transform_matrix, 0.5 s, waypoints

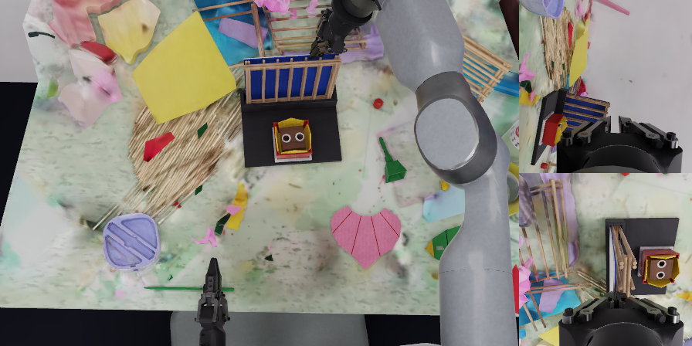R 691 -132 202, 0 35 -94, -100 4 2, 3. L 294 105 179, 99 -11 7, -5 23 97, 13. Camera 124 37 1326, 28 -3 -96, -11 -99 0
right matrix: -0.039 -0.999 -0.004 0.691 -0.938 0.035 0.346 -0.132 -0.345 0.017 -0.938 0.202; gripper: 0.003
left matrix: 0.122 -0.046 0.991 0.294 0.967 0.232 -0.108 0.105 -0.225 0.972 0.073 0.179; gripper: 0.013

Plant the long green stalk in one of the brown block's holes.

right matrix: -0.038 -0.999 0.001 0.693 -0.940 0.036 0.338 -0.138 -0.338 0.012 -0.941 0.216; gripper: 0.018
left matrix: 0.123 -0.046 0.991 0.294 0.967 0.232 -0.109 0.105 -0.225 0.972 0.073 0.179; gripper: 0.014
